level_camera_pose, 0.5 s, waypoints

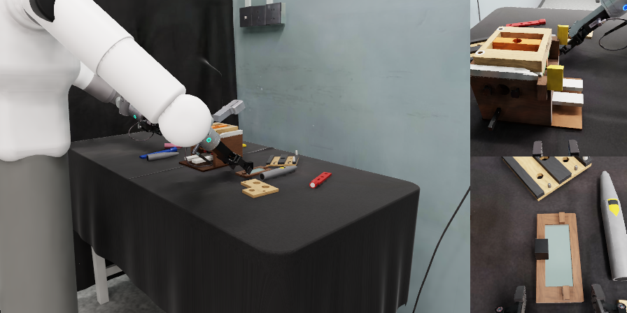R 12 330 1107, 56 67 49, 65 0 -76, 64. L -228 277 1342, 73 33 -60, -63 -3 -78, 27. Camera 360, 0 26 97, 100 1 0
R503582527556567549565500424064 L443569585573533440437497422027

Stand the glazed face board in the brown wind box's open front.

R505586528556567549566500424064 L443569586573533440437497422027
